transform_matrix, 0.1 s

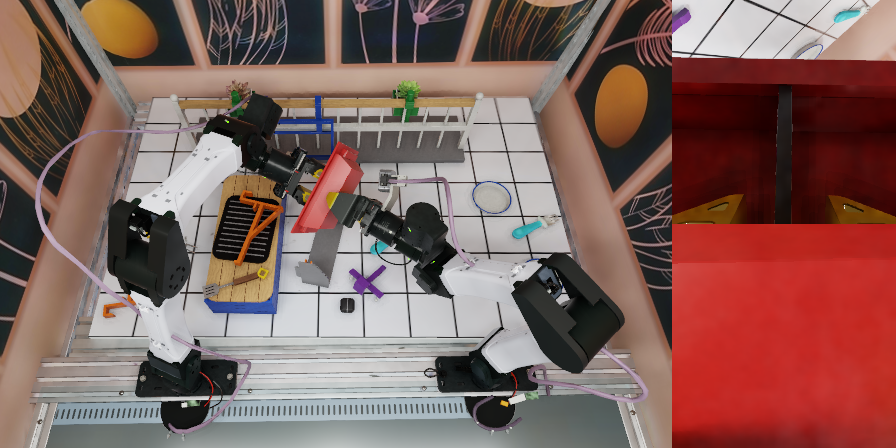R 295 -14 212, 60 80 -2, 45 -35 -82, 89. L 315 17 216, -17 -84 -52, 67 -48 56, 25. Camera -164 1 945, 48 0 -88, -1 -100 0
right matrix: 0.666 0.447 0.598 0.295 -0.485 -0.350 0.802 -0.014 0.567 -0.823 -0.016 0.212; gripper: 0.089
left matrix: 0.720 0.672 -0.173 0.315 0.250 -0.484 -0.839 0.017 -0.648 0.560 -0.516 0.216; gripper: 0.025

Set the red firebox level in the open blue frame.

right matrix: 0.665 0.447 0.598 0.295 -0.485 -0.350 0.801 -0.014 0.567 -0.823 -0.016 0.212; gripper: 0.070
left matrix: 0.721 0.672 -0.170 0.317 0.255 -0.484 -0.837 0.017 -0.645 0.560 -0.520 0.214
